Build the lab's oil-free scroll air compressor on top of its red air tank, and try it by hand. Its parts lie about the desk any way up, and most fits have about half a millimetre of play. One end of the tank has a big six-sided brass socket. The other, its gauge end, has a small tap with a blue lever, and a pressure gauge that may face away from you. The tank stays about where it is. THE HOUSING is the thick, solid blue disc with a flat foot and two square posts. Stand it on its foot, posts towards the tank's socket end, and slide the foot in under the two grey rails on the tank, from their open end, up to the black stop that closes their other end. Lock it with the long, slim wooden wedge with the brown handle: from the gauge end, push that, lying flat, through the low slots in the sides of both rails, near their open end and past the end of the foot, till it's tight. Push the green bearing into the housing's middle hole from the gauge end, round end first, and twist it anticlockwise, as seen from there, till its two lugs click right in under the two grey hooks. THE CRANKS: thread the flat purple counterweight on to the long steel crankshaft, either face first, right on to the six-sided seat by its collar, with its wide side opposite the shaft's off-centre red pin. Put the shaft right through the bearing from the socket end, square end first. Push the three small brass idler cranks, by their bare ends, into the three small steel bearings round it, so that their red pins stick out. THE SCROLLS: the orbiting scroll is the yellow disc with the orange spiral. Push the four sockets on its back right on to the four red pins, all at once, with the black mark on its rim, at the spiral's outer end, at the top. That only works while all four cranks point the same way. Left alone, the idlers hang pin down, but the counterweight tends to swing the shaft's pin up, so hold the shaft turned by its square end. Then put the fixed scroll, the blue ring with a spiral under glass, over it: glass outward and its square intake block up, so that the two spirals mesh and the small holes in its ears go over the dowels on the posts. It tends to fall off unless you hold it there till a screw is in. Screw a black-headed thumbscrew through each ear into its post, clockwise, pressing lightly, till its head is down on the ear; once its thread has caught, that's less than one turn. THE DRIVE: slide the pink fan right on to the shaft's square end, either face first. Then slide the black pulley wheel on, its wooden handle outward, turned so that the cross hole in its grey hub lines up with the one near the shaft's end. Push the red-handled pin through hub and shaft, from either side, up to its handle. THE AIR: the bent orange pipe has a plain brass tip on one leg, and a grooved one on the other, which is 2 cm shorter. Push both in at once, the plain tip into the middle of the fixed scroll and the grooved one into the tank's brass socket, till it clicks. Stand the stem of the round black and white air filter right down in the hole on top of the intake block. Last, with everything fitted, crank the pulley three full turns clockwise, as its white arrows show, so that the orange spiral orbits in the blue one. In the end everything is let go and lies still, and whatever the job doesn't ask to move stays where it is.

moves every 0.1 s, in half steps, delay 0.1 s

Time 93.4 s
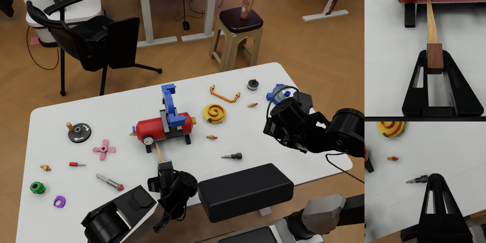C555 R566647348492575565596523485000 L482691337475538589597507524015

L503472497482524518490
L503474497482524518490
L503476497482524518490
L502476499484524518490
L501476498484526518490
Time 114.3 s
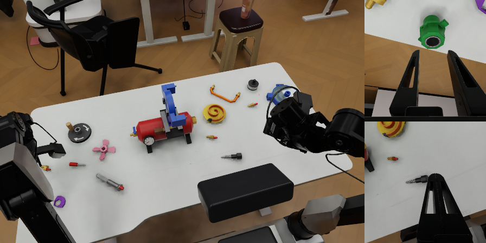C555 R566647348492575565596523485000 L382682317480597485560500420030

L497514497500500500521
L493526494500500500512
L492530491
L495528490
L496522493
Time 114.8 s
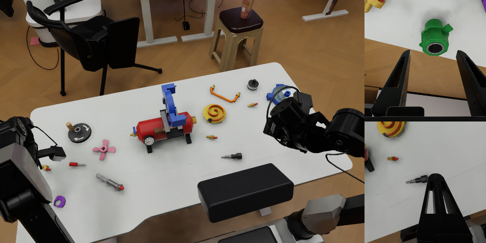C555 R566647348492575565596523485000 L380686316479597485560501420050

L497518495
L497512495
L497512495
L497512497
L497516497
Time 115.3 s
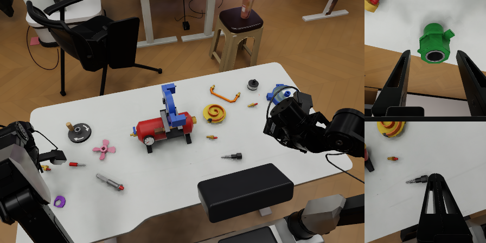C555 R566647348492575565596523485000 L379690315479597485560501420051

L497514495
L499508496
hold
hold
hold
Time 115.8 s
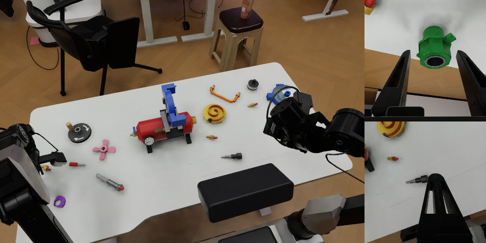C555 R566647348492575565596523485000 L379692314480597485560500420051

L500500500499500502460
L500500500499500502460
L502500501500500500463
L502500501500500500469
L500500500498500499469
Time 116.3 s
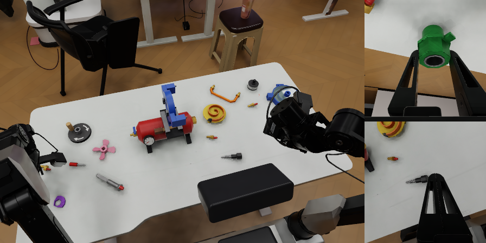C555 R566647348492575565596523485000 L379692314479597485560500420032

L500500500500500500469
hold
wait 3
R491502503502498501530 L500486500
R482502505502496501530 L500472500
R472506508502492501522 L504460514506500500490
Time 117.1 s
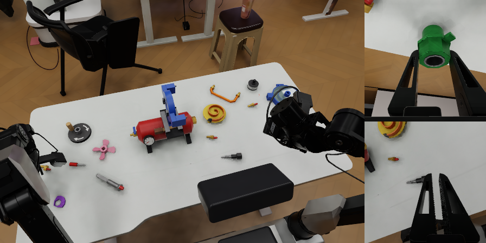C555 R566647348492575566596523486017 L379691314479597484560500420032

R466508509502490499505 L507456527513502500490
R460510509504488499500 L514474552523506499490
R455510510504486499500 L519490570532510497490
R467508507502490499500 L515498556526508497490
R458510506502490499500 L518500553521508498490
